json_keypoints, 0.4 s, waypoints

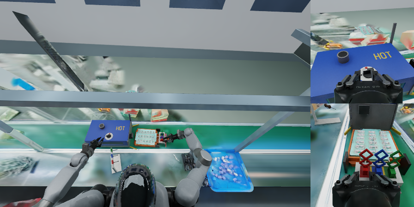R 552 -172 51, 3 80 -60, 100 -3 0, 24. L 474 404 241, 84 -16 -52, -18 -98 1, 27. Camera -62 -48 1348, 66 -2 -75, 0 -100 3
{"right": {"points": [549.3, -268.6, 122.2, 530.3, -171.6, 50.7, 574.4, -173.0, 50.7]}, "left": {"points": [373.7, 422.5, 303.3, 470.1, 380.8, 240.8, 478.5, 426.7, 240.4]}}

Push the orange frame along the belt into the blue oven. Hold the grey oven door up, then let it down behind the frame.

{"right": {"points": [536.6, -331.0, 149.1, 538.3, -231.0, 79.0, 582.6, -241.8, 79.4]}, "left": {"points": [400.4, 303.2, 318.4, 484.4, 262.7, 239.1, 492.9, 310.0, 238.6]}}
